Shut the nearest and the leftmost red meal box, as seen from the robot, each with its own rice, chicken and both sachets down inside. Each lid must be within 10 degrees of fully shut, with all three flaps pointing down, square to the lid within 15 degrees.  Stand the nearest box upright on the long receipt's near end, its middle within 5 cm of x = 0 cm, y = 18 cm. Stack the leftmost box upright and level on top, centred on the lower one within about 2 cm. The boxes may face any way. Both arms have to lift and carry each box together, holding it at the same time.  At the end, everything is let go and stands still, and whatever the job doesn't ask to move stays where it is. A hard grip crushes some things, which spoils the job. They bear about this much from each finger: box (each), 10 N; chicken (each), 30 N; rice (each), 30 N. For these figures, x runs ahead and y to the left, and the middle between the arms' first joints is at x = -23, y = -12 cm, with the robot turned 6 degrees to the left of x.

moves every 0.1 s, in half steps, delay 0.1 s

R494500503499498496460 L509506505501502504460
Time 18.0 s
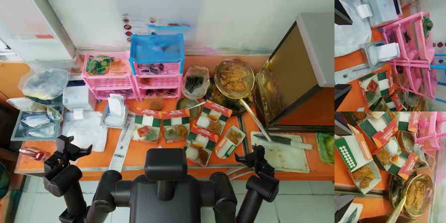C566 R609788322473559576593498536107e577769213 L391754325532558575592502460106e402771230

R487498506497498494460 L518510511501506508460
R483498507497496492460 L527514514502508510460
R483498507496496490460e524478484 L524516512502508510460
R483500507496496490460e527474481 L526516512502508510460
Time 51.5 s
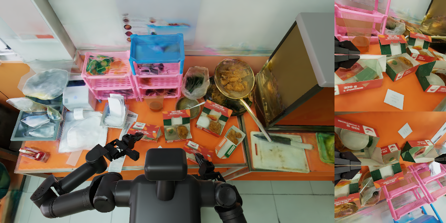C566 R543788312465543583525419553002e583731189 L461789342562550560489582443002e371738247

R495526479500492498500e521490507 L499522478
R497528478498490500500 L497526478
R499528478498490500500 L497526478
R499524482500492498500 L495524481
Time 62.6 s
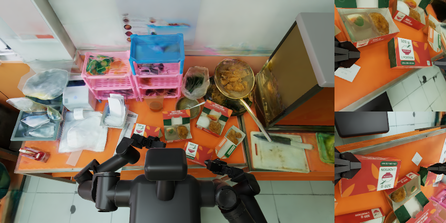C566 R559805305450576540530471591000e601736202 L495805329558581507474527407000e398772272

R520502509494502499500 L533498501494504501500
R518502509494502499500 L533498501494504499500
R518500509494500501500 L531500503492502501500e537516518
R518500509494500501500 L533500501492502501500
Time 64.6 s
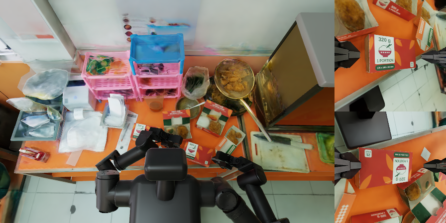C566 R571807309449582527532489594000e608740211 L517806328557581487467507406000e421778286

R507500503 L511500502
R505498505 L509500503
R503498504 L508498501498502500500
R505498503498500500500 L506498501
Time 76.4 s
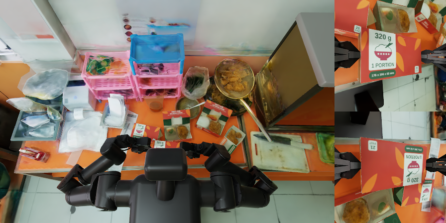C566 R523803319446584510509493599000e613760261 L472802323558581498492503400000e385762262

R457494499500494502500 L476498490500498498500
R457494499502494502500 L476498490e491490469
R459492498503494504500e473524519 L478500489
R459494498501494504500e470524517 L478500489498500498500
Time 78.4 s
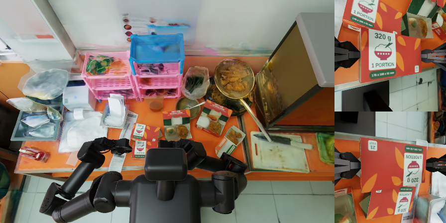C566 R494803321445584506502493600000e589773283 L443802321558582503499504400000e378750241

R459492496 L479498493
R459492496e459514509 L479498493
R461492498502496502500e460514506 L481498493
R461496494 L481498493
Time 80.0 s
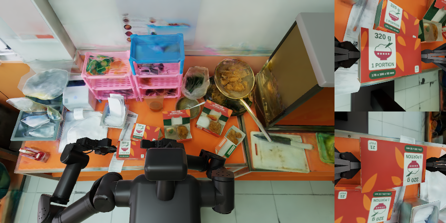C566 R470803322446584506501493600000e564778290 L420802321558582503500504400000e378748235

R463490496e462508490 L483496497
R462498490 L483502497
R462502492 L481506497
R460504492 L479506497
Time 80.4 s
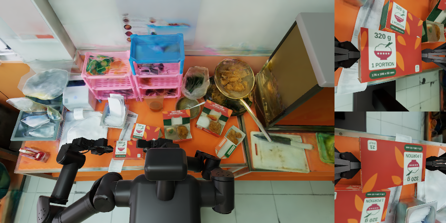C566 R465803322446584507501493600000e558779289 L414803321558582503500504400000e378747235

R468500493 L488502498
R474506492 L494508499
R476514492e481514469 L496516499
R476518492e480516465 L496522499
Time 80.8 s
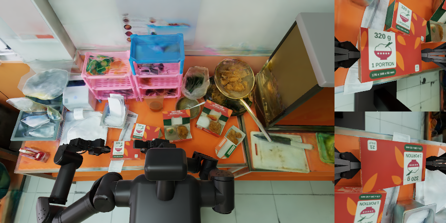C566 R461806322446584507501492600000e555780288 L410805321558582503500503400000e378748235

R476518490 L496520499
R477514494 L498518500
R483506493 L502510500
R485504494 L504508499
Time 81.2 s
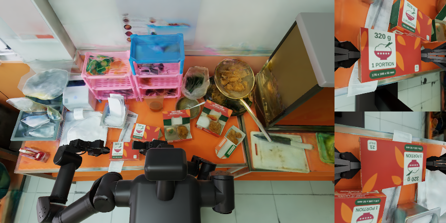C566 R459810322446584507501493600000e552782283 L408809321558582503500503400000e378748236

R487506494 L506512501
R487508494 L506514499
R487506494 L506512499
R487506494 L506510499
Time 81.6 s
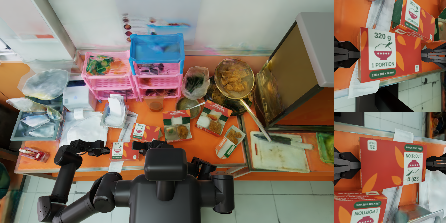C566 R458813322446584507501493600000e552782281 L408812321558582503500503400000e378749237

R487504494 L506508501
R487502494 L508508501
R487502494 L508506501
R487500494 L506506499
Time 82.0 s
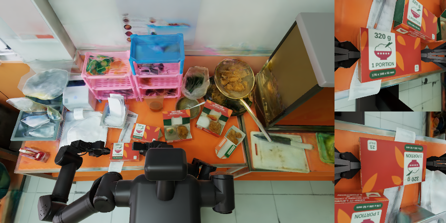C566 R458816322446584507501493600000e552783279 L408815321558582503500503400000e379749237

R487498492 L506504499
R487498494 L506504499
R487498494 L506504501
R487498494 L506504501
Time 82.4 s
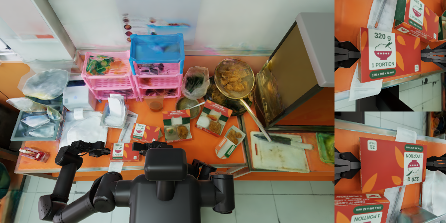C566 R458817322446584507501493600000e552783279 L407816321558581503500503400000e379750238

R487496494 L506502501
R487494494 L508500499
R487494494e501498508 L508500499
R489496494e502498510 L508502499
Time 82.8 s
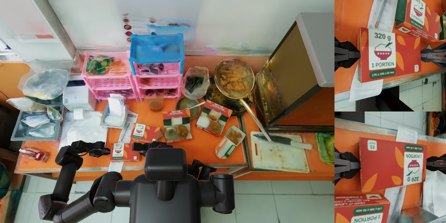C566 R458818322446584506501493600000e552783278 L407817321558582503500503400000e379750238

R489494496 L508502499
R489494496 L508502499
R489494496 L508502499
R491496495 L508502499
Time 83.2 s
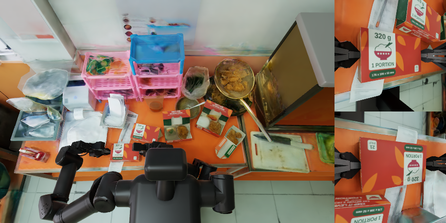C566 R458819322446584506501493600000e553783279 L407818321558582503500503400000e379750238

R491498493 L508504499
R491500495 L508504499
R493502495 L506504499
R493502493 L508504499
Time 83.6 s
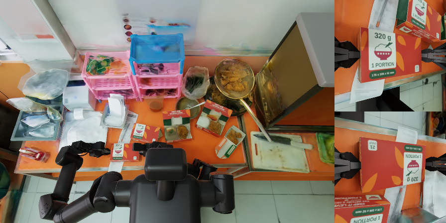C566 R457819322445583507501493600000e553783279 L407818321558581503500503400000e379750238

R493500493e503498508 L508502497
R493498493e501498508 L508500497
R493496493 L508500497
R493496493 L508500497
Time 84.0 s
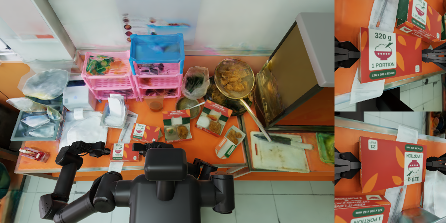C566 R457820322445583507501493600000e554783280 L407819321558581503500504400000e379750239

R493496493 L508500497
R493496493 L508500497
R493496493 L508500497
R493496493 L508500497
R503496493 L497502496
R513498494 L485502496
R515458496 L488462500
R515420496 L495418505502500502500
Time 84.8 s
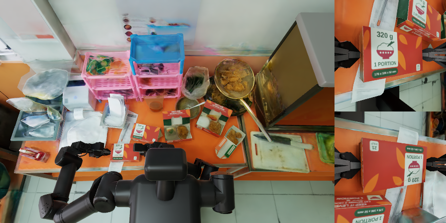C566 R459818321445583506500493600000e555783280 L406818321559581502499503400000e379750238

R509430509504502499500 L506434511509502507500
R514466514506502497500 L512472514509502507500
R518484513504502497500 L519488515509502505500
R519486515504504497500 L517488518511502506500
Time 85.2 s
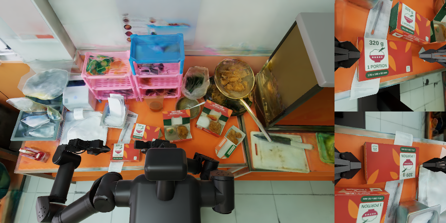C566 R462808323446584507501492600000e556780287 L408808323557582506498508400000e378748236

R512492510 L512492510507500505500
R511494508504502497500e499502494 L512494512507500503500
R518496511503504495500e501504492 L515498518509502505500
R518502511501504496500 L522498521511502506500
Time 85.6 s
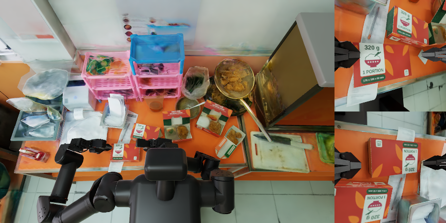C566 R466806326448585511504490599000e558779288 L411806326554584510497514401000e378748236

R518500513502504498500 L522496521511502506500
R523498519504506497500 L522496521511502506500
R523496519504506497500 L522496521511502506500
R514496512 L516496514509502505500
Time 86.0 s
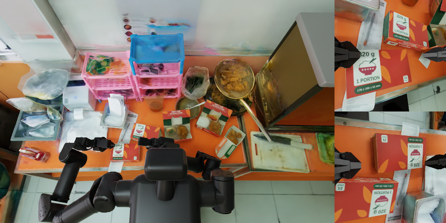C566 R470806328450586513506489599000e559779288 L415806330550585517495522403000e378749237

R514496512502504498500e496504490 L517498516509502505500
R519496515503506495500e496506488 L517498520509502505500
R518502513501506496500 L522498521511502506500
R518500513502504498500 L520498523511502506500
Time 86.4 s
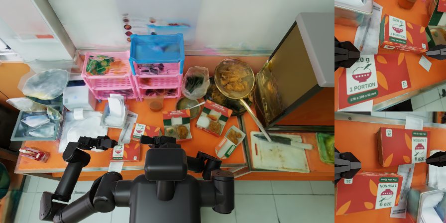C566 R474806331453587516509487599000e560779288 L418806334547585522493528404000e379750238

R523500519504506497500 L524496521511502506500
R523498519503506495500 L522496523511502506500
R512496510e496506488 L514496512507502503500
R512498510e495508483 L512498514507502505500
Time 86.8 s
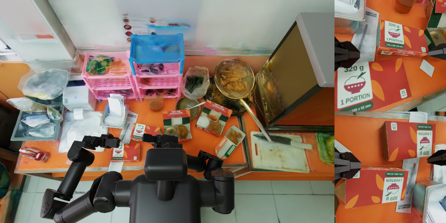C566 R478805335456588519512485598000e562779289 L423806338544585527491535407000e379751239

R515506508500504498500 L517500520509502507500
R521504515502506498500 L522498521511502506500
R519500515504504497500 L519498519511502504500
R518500513504504497500 L517498516509502505500
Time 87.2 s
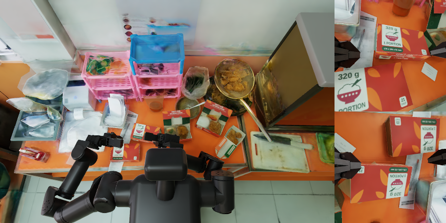C566 R481806337458588521514484598000e562780287 L426806341541585533489540409000e379751241

R514498512504504497500e498504490 L515498516507502505500
R514498512502504498500e494506489 L514498514507502505500
R511502506500504498500 L512498514507502503500
R505502505 L507498509
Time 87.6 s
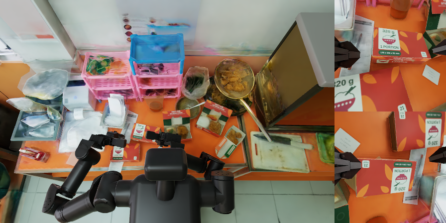C566 R484806339460589523516482597000e563780286 L429806344539585536486544411000e379752243

R505502505 L506498509505500503500
R507500507502502498500 L506500509507500503500
R509500507 L509500509505502503500
R509500505e496506488 L507500509505502503500
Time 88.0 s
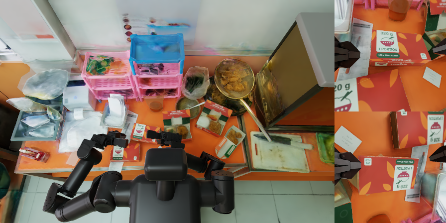C566 R486806341461589524517481597000e563780286 L430806346538584539485547413000e379753244

R507500505502502500500e496506485 L507498509
R507504503 L505498507504500501500
R505502503 L505498507
R505500503500502498500 L505498505502500502500
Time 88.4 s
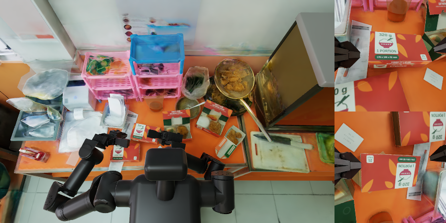C566 R487806342462589525518480596000e563781285 L432806347537584541484549414000e379753245

R504500501 L505498507
R503500504e495504493 L503498508504500501500
Re494504489 L503498506
R502502500500502500500 L505500503502502502500
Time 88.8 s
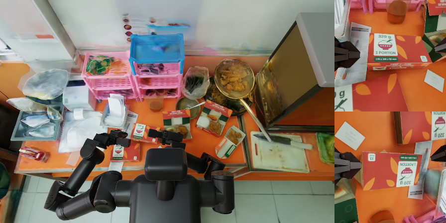C566 R488806343463589526518480596000e563781285 L433806348536583543484551415000e379754245

R502500502 L503500504
R502500502 L501500506
R502500502 L501500506502500502500
R504500501502502500500 L501500504
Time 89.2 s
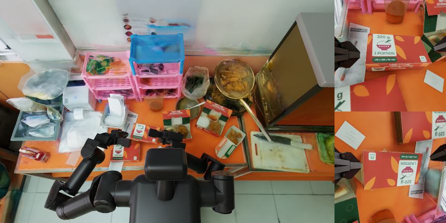C566 R489806343463589526519480596000e563781284 L434806349536583543483551416000e380754246

R504500501 L503500504502500502500
R504500501 L503498506
R502500502 L505498505502500502500
R502500502 L503498506
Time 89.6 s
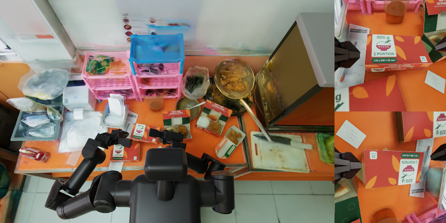C566 R490806344464589527519479596000e563781284 L434806349535583544482552416000e380755246

hold
hold
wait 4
R500510502499502496500 L501510506
R499520506 L502520514
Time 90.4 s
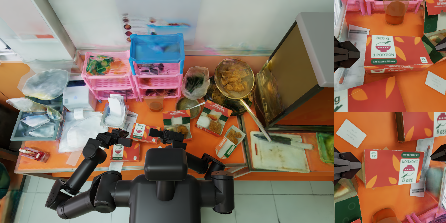C566 R490806344464589527520479596000e563781284 L435806350535583544482552417000e380755247

R497524507499500494500 L504524515
R497522505 L504520515
R497520505499500496500 L504518514
R498518502 L504518512
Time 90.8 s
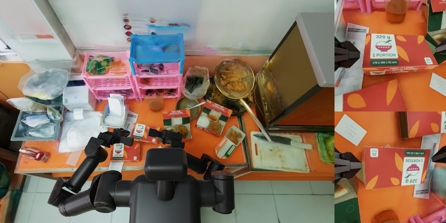C566 R490811345467591527519478596000e562781284 L435810353535583544482552417000e381757250

R499516504497500496500 L504516510
R498512502 L503512508
R497510505 L503510508
R494510503 L503510506
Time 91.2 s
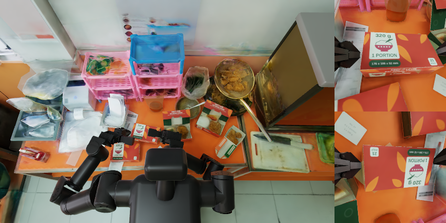C566 R490814346469591526519479596000e561781283 L436813355535583544482552417000e382758252

R496512503 L505510505
R496510501 L505510505
R498510500 L505510505
R498508502 L503508506
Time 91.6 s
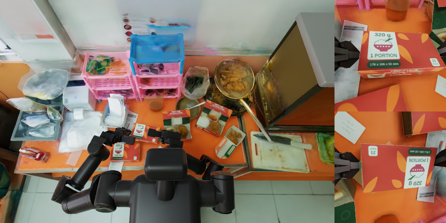C566 R489815347469591526519479596000e560782283 L437815356535583544482552417000e383760253

R498508502 L503508504
R498506500 L502506502
R498506500 L502506502
R498506500 L504506501
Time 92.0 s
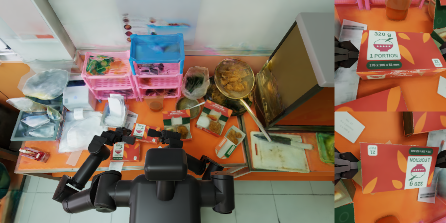C566 R489817347469591526519479596000e560782282 L437816356535583545482552417000e383760253

R498506500 L504506501
R496506501 L504506501
R496504501 L502506502
R498504500 L502504502
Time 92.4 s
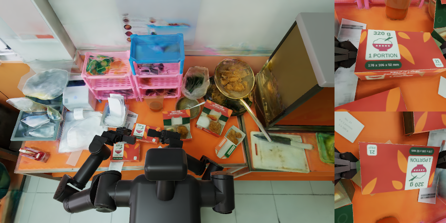C566 R489818347469591526519479596000e560782282 L437817357535583544482552417000e384761254

R498504500 L502504502
L502502500
R496502501 L504502499
R496500501 L506500499
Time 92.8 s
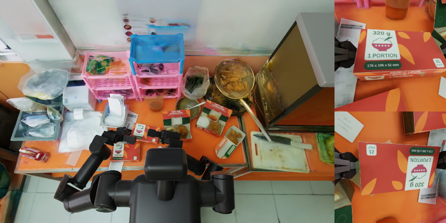C566 R489818347469591526519479596000e560782281 L438818357535583544482552417000e384761254

R496500501 L506500499
R494500501 L506500499
R492500501 L508500497
R492498501 L510500496
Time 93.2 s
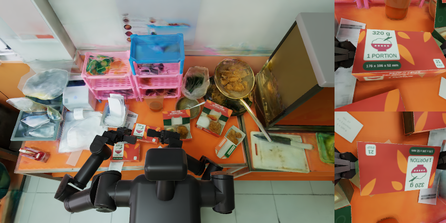C566 R488819347469592526519479596000e559782281 L438818357534583545482553417000e384762254

R494498501 L510500496
R494496501 L509500494
R494496501 L509500494
R494496501 L509500494
R494498501 L509500494
R494498499 L507500495
R494496499 L507500495
R494496499 L507500495
R494496499 L509500494
R494496499 L509498494
R494496499 L507498495
R494490499 L507494495
R494486499 L507488495
